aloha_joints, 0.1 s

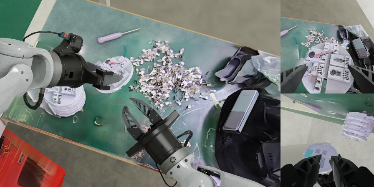R joints -39 -51 -11 -97 -143 22 32, 455 58 134, 71 71 0, -69 68 -26, 21. L joints 21 -31 -12 -94 -106 43 2, 512 117 174, 37 -63 -68, -45 -77 46, 74. Camera 101 -13 1062, 38 5 -92, 13 -99 0
[0.358, -0.547, -0.207, -1.636, -1.856, 0.755, 0.030, 0.95, -0.678, -0.888, -0.200, -1.694, -2.500, 0.376, 0.558, 0.27]

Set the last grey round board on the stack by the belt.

[0.338, -0.444, -0.180, -1.749, -1.708, 0.764, 0.092, 0.44, -0.682, -0.805, -0.213, -1.787, -2.524, 0.371, 0.577, 0.27]
